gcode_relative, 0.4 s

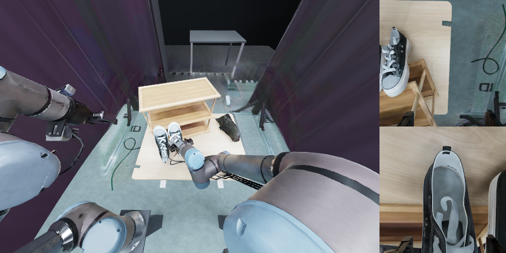R 445 85 123, 66 33 -68, -41 91 5, 87. L 372 365 414, 45 0 -89, -1 100 0, 88. Camera 80 8 763, 62 0 -79, 1 -100 0

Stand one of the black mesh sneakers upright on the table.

T1 G91 G1 X-34.8 Y-19.8 Z35.0 A-0.5 B0.2 C0.6 S87.5
